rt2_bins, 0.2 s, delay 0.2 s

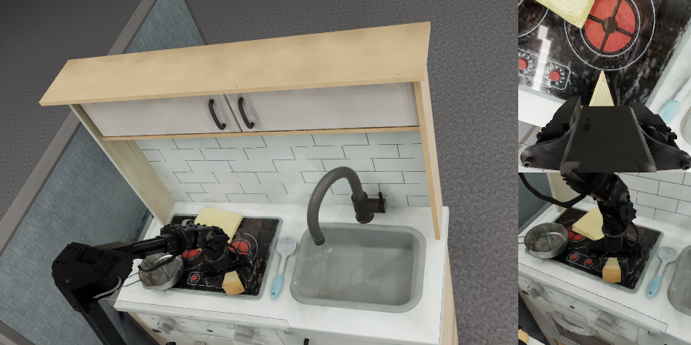R 257 -20 101, 1 -1 -100, 40 -92 1, 50. Camera -175 -506 970, 57 42 -71, 29 -91 -31

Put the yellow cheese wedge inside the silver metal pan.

0 128 129 129 129 128 128 75
